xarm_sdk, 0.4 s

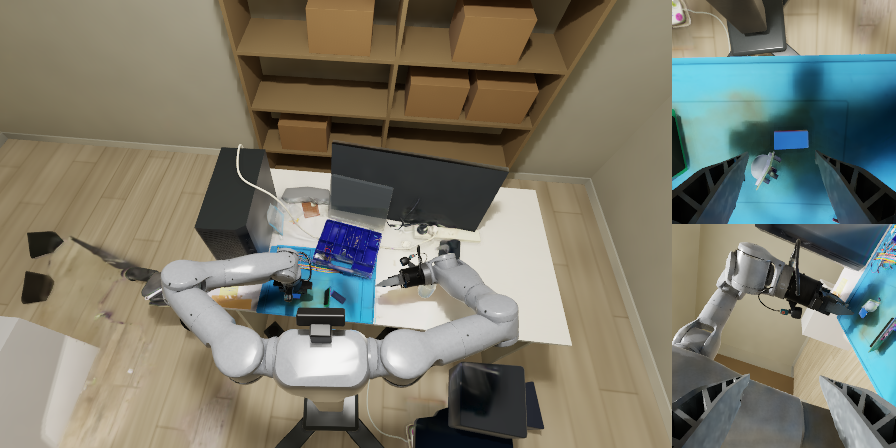R 283 -177 196, -23 97 -6, 34 2 -94, 52. L 311 125 51, 1 -5 -100, 10 99 -5, 51. Camera -170 -42 1329, 52 1 -85, 1 -100 -1
right.set_servo_cartesian([282.7, -177.5, 196.2, -93.8, -19.4, 14.8])
right.set_gripper_position(533)
left.set_servo_cartesian([311.5, 124.6, 51.2, -177.0, 0.7, 174.3])
left.set_gripper_position(522)

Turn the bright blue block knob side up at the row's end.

right.set_servo_cartesian([282.8, -177.4, 196.2, -93.8, -19.5, 14.8])
right.set_gripper_position(527)
left.set_servo_cartesian([307.4, 132.0, 20.5, -173.0, 0.8, 175.4])
left.set_gripper_position(531)
